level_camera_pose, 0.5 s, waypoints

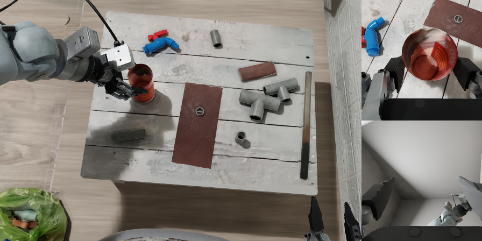R 253 718 82, -17 -28 94, -30 93 23, 85. L -89 895 382, 60 79 15, 25 0 -97, 58. Camera 1239, 0 95 30, 100 0 0
R563679271483472594470593523085 L478724346560579515525500403058

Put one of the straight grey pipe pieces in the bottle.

R563680271483471594470593523085 L478724346560579515525500403081
